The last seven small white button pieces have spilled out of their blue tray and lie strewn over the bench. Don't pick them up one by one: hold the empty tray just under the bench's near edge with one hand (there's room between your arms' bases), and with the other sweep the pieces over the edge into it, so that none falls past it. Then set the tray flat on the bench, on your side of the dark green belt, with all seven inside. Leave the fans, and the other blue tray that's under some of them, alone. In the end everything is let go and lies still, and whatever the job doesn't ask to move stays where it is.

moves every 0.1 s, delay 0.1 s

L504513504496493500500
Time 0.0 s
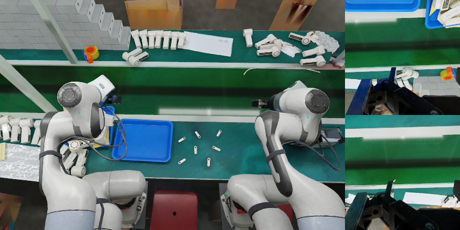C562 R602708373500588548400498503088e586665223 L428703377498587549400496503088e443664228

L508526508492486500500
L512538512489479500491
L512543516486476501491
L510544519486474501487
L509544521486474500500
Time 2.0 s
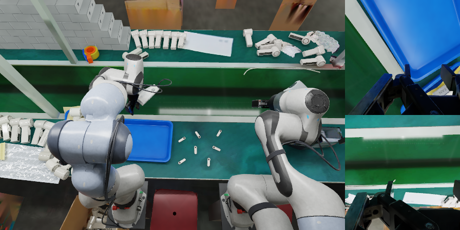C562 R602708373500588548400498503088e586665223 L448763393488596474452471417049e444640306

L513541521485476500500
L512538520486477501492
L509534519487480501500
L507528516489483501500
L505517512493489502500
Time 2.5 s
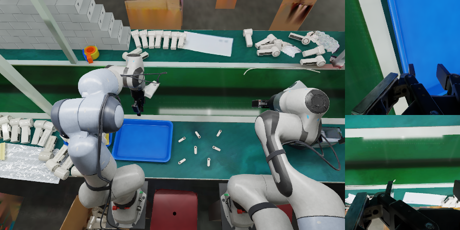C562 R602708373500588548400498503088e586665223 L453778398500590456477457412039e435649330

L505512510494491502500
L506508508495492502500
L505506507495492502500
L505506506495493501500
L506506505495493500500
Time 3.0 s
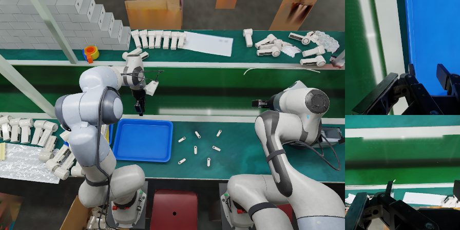C562 R602708373500588548400498503088e586665223 L454784401504587451487452413039e432656339

L506507505495493500500
L507507505495493500500
L508506504496493499500
L508503503496495499500
L506500502497496499500
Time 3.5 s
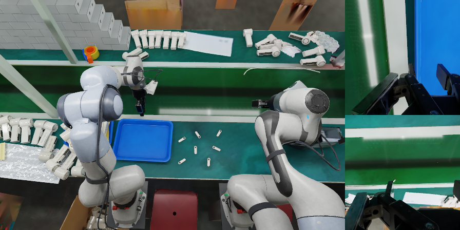C562 R602708373500588548400498503088e586665223 L455788402507585448493449415039e431659342

L505498502498497500500
L505496502498497500500
L505496501
L505496501
L504497501
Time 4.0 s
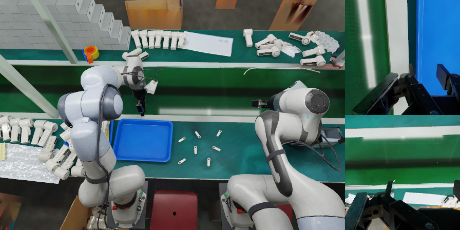C562 R602708373500588548400498503088e586665223 L455788403508585447494448415039e430660343

L502499501
hold
hold
hold
hold
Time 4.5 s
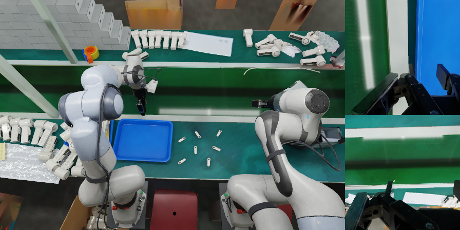C562 R602708373500588548400498503088e586665223 L456788403509584446495447416039e431660344

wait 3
L501509493500501500495
L502518488500501500495
L502522485
L502525485501500500493
L501523486502500500494
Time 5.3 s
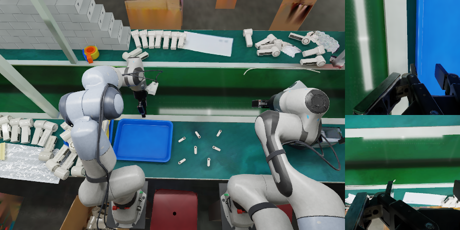C562 R602708373500588548400498503088e586665223 L457791401510583445495445416034e430661345

L500519488502500500494
L500516490
L500512492
L500511493502501501490
L500511493502501501490
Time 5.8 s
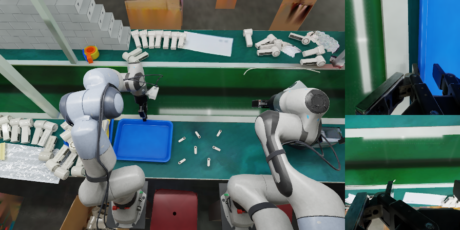C562 R602708373500588548400498503088e586665223 L457797397510583445495445417028e430662346

L500512493502501501490
L500512493
L499510495
L498507496
L498505497
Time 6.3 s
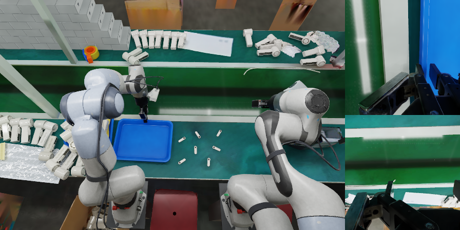C562 R602708373500588548400498503088e586665223 L458799395510583445495445417018e430663346

L498504498
L498504498
L498504498
L497503497
L497501498
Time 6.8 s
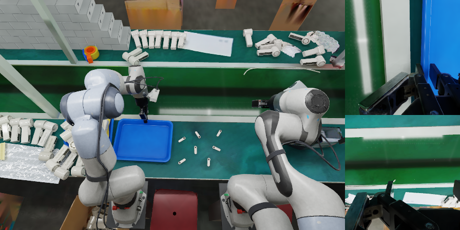C562 R602708373500588548400498503088e586665223 L458800395510583445495446416018e430663346

L497499499
L497498500
L497497500
L497497500
L497497499
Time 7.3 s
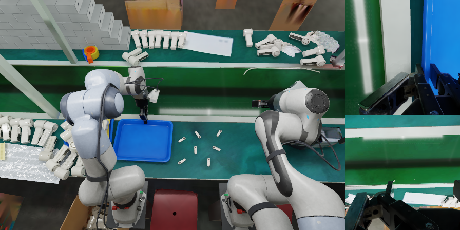C562 R602708373500588548400498503088e586665223 L458801395510584446495446416018e430663346

L498497499
L499498499
L499498499
hold
hold
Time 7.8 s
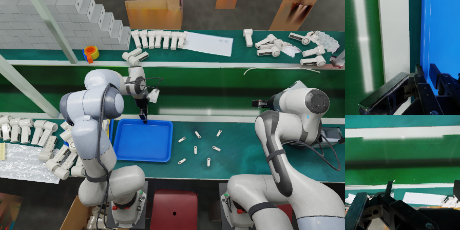C562 R602708373500588548400498503088e586665223 L457800395509584446495447416018e431662346

hold
hold
L500501500500500500482
L501501500500500500482
L501501500500500500484
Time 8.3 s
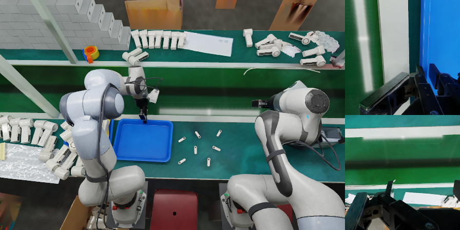C562 R602708373500588548400498503088e586665223 L457800395509584446495447416012e431662345

L501500500500500500493
L500500500500500500493
L500500500500500500493
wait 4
L500493500
L500485500
L500474500
L501464499
L501456497
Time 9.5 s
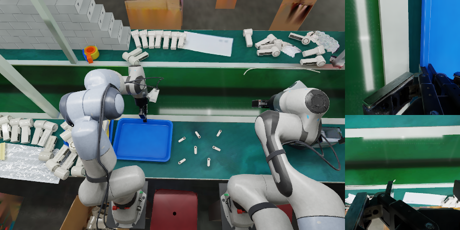C562 R602708373500588548400498503088e586665223 L457798396508585447495447415007e431661344

L504453496
L506464495499499497493
L508476495498499497493
L508487494498499496493
L509494494497499495493
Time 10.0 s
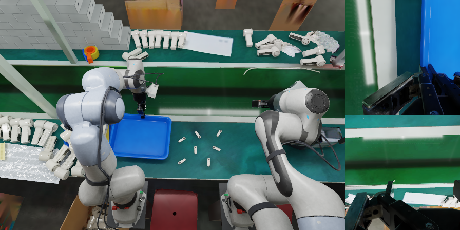C562 R602708373500588548400498503088e586665223 L455787396505585448496448414007e433655338

L509496495497498495493
L509495496498499495493
L506495498498499496493
L503496500499500497493
L501496501
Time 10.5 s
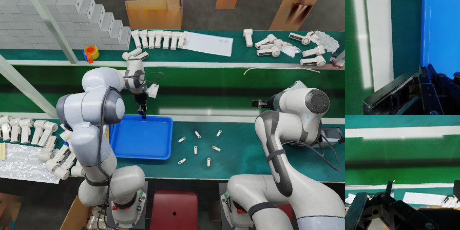C562 R602708373500588548400498503088e586665223 L457786394508584447496447415007e433655338

L500497502
L500498502
L500498502
hold
hold
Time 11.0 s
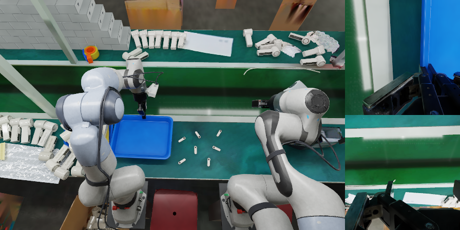C562 R602708373500588548400498503088e586665223 L457785395509584446495447416007e433655338

hold
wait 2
L514499502500508500493
L528497504500516500493
L540495507500523501493
L544497509501527502493
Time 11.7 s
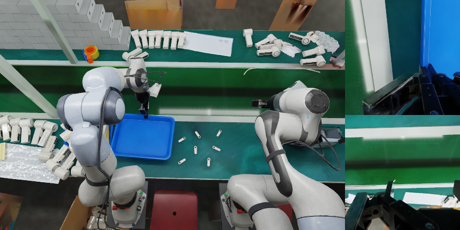C562 R602708373500588548400498503088e586665223 L462783395507584446488447416007e435655338

L544500509501529503493
L541503509500529502493
L538505508499529502493
L537507507499529502493
L536507505500528502493
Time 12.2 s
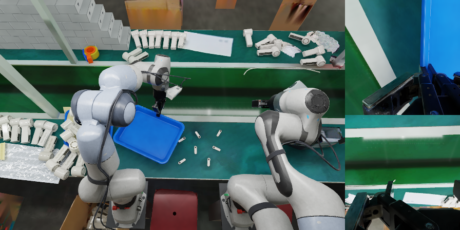C562 R602708373500588548400498503088e586665223 L480779394488584448460448425007e444656340

L537507503500528502493
L536506500500528502493
L535504498500529502493
L534504496501529502493
L533504494501529502493
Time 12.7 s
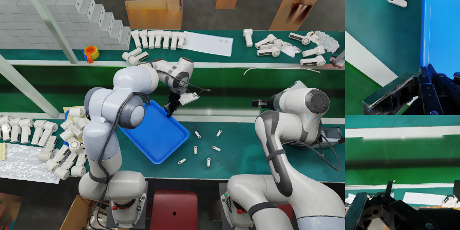C562 R602708373500588548400498503088e586665223 L495777392471584455437448443007e452658341

L531504492501529502493
L530503490501529502493
L528503489501529502493
L526503487501529502493
L523502485501529502493
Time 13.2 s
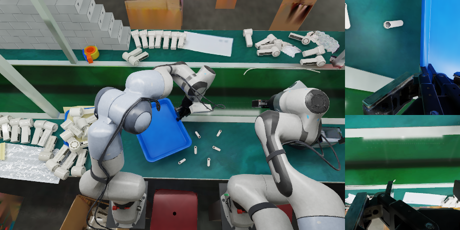C562 R602708373500588548400498503088e586665223 L508775385457584468421448469007e459658339

L521502482502529502493
L518501480502529502493
L516499479503530501493
L513496479504530501493
L511495479505530500493
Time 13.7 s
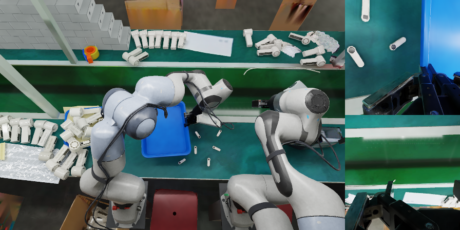C562 R602708373500588548400498503088e586665223 L518774375449584482415447498007e464657335

L509494479505531500493
L508494478505531500493
L507494478505531500493
L506494478505531499493
L505493479505531499493
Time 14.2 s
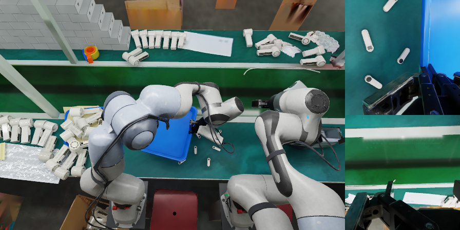C562 R602708373500588548400498503088e586665223 L523772364446584500419448528007e465651326

L503493479505531499493
L502492480506531499493
L501491480506531499493
L500490480506532499493
L499489480506532498493
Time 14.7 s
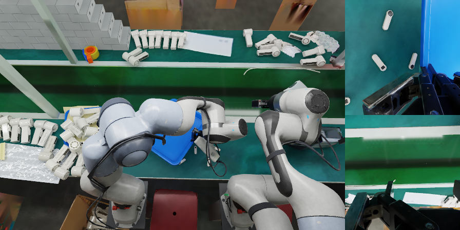C562 R602708373500588548400498503088e586665223 L525770352450585517433449554007e464645313

L498488481506532498493
L497486481506531498493
L495485479505530498493
L495484479505530498493
L495483480505530497493
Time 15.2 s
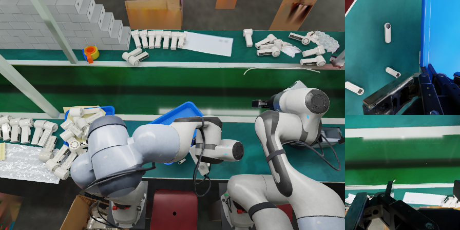C562 R602708373500588548400498503088e586665223 L525769342460585534456450575007e459640293

L496482482506530497493
L498483490506522496493
L499483492505520496493
L502485493504519495493
L504487492502519495493
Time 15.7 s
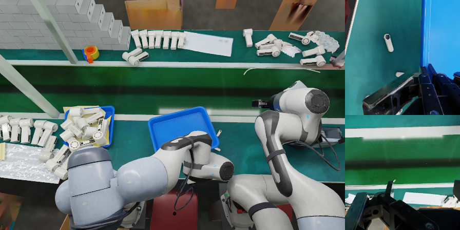C562 R602708373500588548400498503088e586665223 L521767335471584545480448583007e451640271

L505488494502515495493
L505488494502514496493
L505488494502514496493
L506488493502514496493
L506488492502515495493
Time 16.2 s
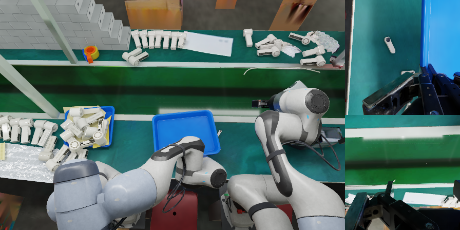C562 R602708373500588548400498503088e586665223 L520766332478584549493448585007e444641264

L506488492502514495493
L506488495502511495493
L507488497502508495493
L508489499502506495493
L509490499502505495493
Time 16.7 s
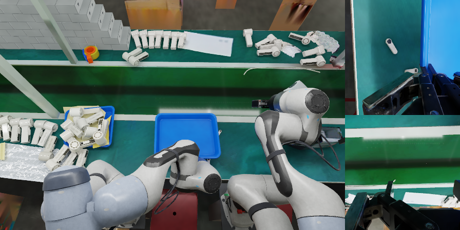C562 R602708373500588548400498503088e586665223 L519765330483584551501448586007e439642261

L510491499501505495493
L510492499501505495493
L508492499501504496493
L504494500501502498493
L501497500
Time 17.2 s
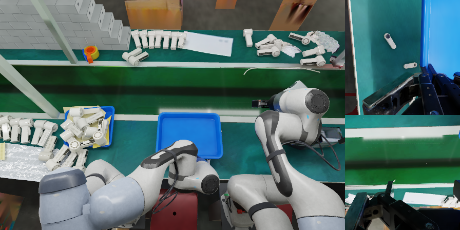C562 R602708373500588548400498503088e586665223 L521763330488584552502448585007e437643259

hold
hold
hold
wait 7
L499500485
L496499470
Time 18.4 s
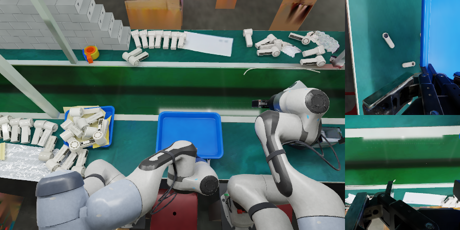C562 R602708373500588548400498503087e586665223 L521762330489584553502447585007e435643258

L494498457
L493496463
L491492464504500500493
L489490464505499499493
L488489459505498499493
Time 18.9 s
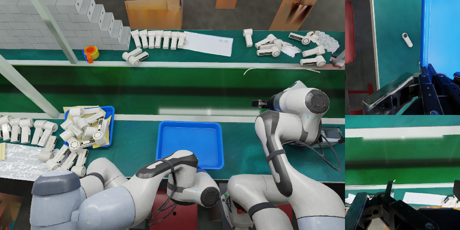C562 R602708373500588548400498503087e586665223 L521764316489586549504451587007e430644258

L489490468505498498493
L490489467506498498493
L490490465505498498493
L489490460505498499493
L491490468505498498493
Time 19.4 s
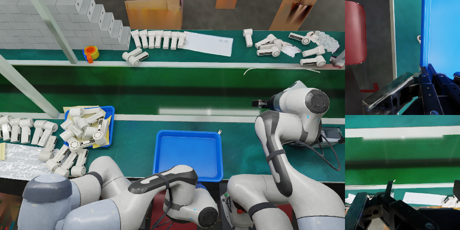C562 R602708373500588548400498503087e586665223 L518763301489586550505450587007e422646256

L492489466505499498493
L492490464505499498493
L491490458505499499493
L492490466505499499493
L492490465506500498493
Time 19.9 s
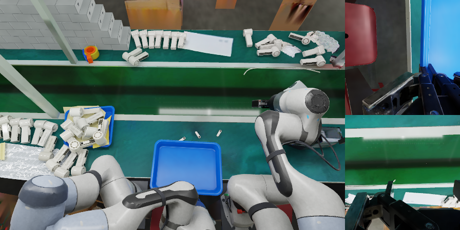C562 R602708373500588548400498503087e586665223 L515762287490585551506449586007e417648256

L492491463506500498493
L491491458506500498493
L493492466505500498493
L493492464505500499493
L492493462505500499493
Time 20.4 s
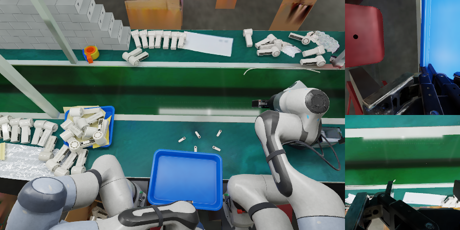C562 R602708373500588548400498503087e586665223 L513762273492583555509446584007e414649256

L491494455506500499493
L492495462505500499493
R500510503497502497489 L492497460504500500493
R499521505495505493489 L492499458503500500493
R499530508492508490490 L491501452503499501493
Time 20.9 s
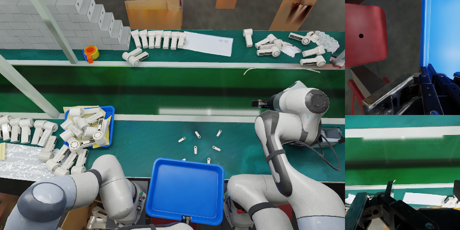C562 R601709373500588547400499503082e586665224 L511760259496581559511442580007e413650254

R501527508493507490500 L493501461
R505530509492509488490 L495513466501497502493
R507533510491510487489 L497524471500496502493
R507533510492510487490 L498529475499495502493
R506537510491510486490 L500537479497495501493
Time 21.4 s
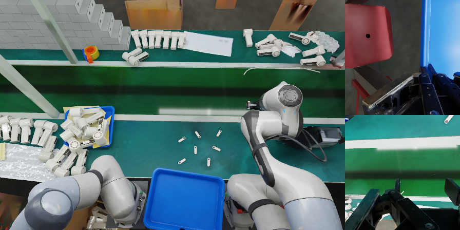C562 R599719374514591538401511510067e581658230 L509765248497578562513438578007e417651250

R506539509490511485491 L502541484496494501493
R506535508491510486490 L502537488496494500493
R504536507491510486490 L502538490496494500493
R504537507490510485491 L502540490496494500493
R503532507491509487492 L501536490496495500493
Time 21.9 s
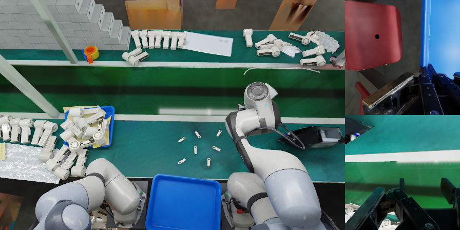C562 R599734376532591524406528519053e574650243 L510780245494580560511441580007e428652243

R502533506491509487493 L502538492497495499493
R501534505490510486493 L504539493497495498493
R501530504491509488493 L506535494499496497493
R499531501490509488494 L508538497500496497493
R498532500490509488495 L510541498500497497493
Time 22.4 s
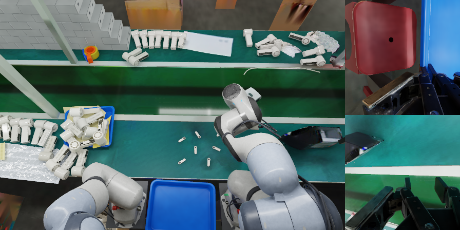C562 R597747375549587510414545525041e568644258 L509795244489583554506446584007e436656237

R499528499491509488495 L511538497500498497493
R497532496491509488500 L512540496
R495535494490510487500 L512541494501499498493
R494538490489510486494e521491580 L511538492
R491541488489511487494 L511535493
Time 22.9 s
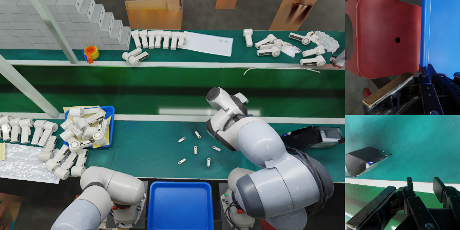C562 R596759371562578495426561527036e568640277 L509811245488584552502447585007e441665227

R489542487489510488493 L511524499
R488542486490510489500 L510514505
R488541485490510490500 L509505510
R488541484490510490500 L507499512
R488541483490510489500 L504497515
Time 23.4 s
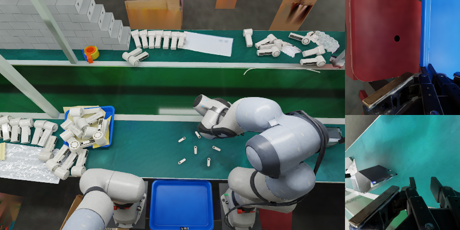C562 R592773363573565478440576527029e578641305 L511819250488583555502445584007e444672221

R486542481490509488500 L503495517
R485542482491508489500 L503494516
R487540484492507489500 L503494512497501499493
R491535487493506490500 L502494508497500499493
R495523494495504493500 L502494501497500499493
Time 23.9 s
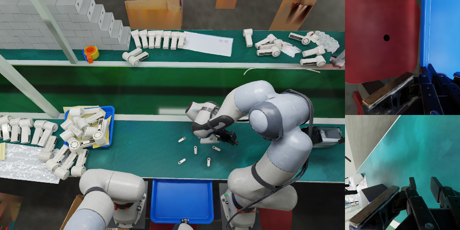C562 R588788354576553462453585524029e586653333 L512819259489582556503444583007e445672221

R498518499497502495500 L501495495496500499493
R501514502499500496500 L501495491496500499493
R502512503500500496500 L501495490496500500493
R502510502500499496500 L501495489496500500493
R502510502500499496500e493511510 L501495489496500500493
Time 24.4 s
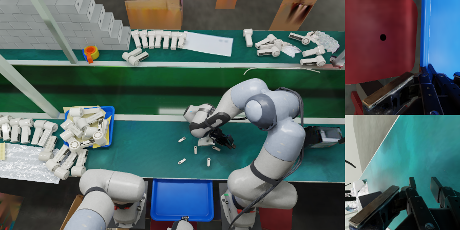C562 R586795352576548457457588522029e587662343 L512818262489582556502444583007e446672222

R502510503501499497500e493510509 L500495489496500500493
R502510503501498497500 L499496491497500500493
R501511503501498498500 L498497493
R501512503 L498498497
R501510503 L498499501
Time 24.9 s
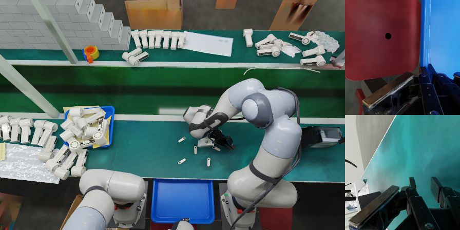C562 R586798352577547457458588521029e586665346 L512817258489584552502447585007e446670223

R501508503 L498500503
R501506503 L499500503
R501504503 L500500502
R500503502
R500503501
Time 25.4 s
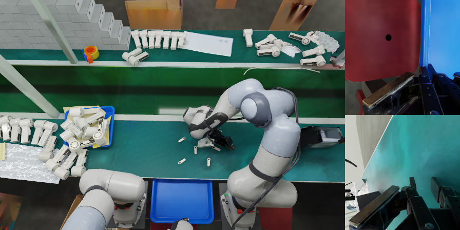C562 R586799352578546457459589521029e586666347 L511817259489584552502448585007e446669224

R500503501 L502500501
R500503501 L502500502
R500503500 L502500502
R500503500 L502500502
R500503500 L502500502
R500503500 L502500501
R500503500
R500503500
R500498500
R500494500
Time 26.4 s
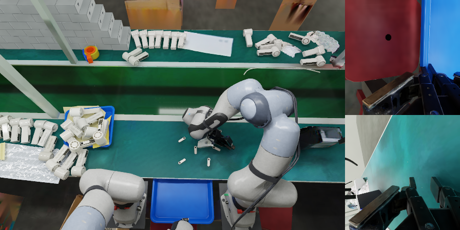C562 R586799353579546458459589521028e585666347 L512817259489584552503447585007e446669224

R500494500
R500494500
R500494500
R500494500
R500494500
R500494500
R500494500
R501494499
R502494499
R502494498
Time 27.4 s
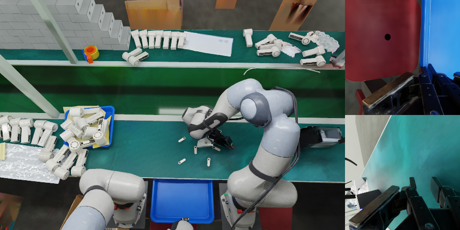C562 R586799353578546459459589522028e585666347 L512817259489584553503447585007e446670223

R502495497
R502496496
R502497495
R501498496
R500499497
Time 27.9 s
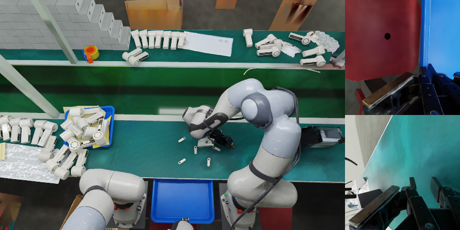C562 R587798353578546459459589522028e585665346 L512817259490584553503447585007e446670223

hold
hold
hold
R500504498
R502508496501500501500
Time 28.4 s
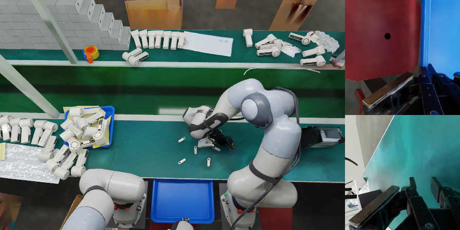C562 R587798352578546459459589521028e585665346 L512817259490584553503447585007e446670223

R501510493
R500512492
R497511489502501501500
R495509488502502500500
R491507484502504500500
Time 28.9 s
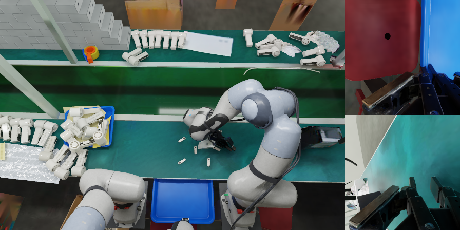C562 R587799350578546458459589520028e585665346 L512817259490584553503447585007e446670223

R488506481502505500500
R485505478503506500500
R484504477503506500500
R484504476503506499500
R484503477503505499500
